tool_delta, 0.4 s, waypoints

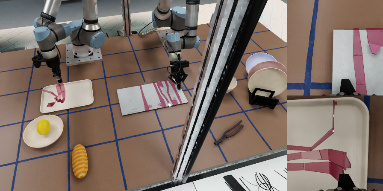R -507 848 878, 4 99 -14, -24 14 96, 2. L 217 895 862, 14 81 -56, -97 -1 -25, 0. Camera 918, 0 75 67, 100 0 0

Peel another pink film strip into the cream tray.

R500500500500500500534 L500500500500500500501
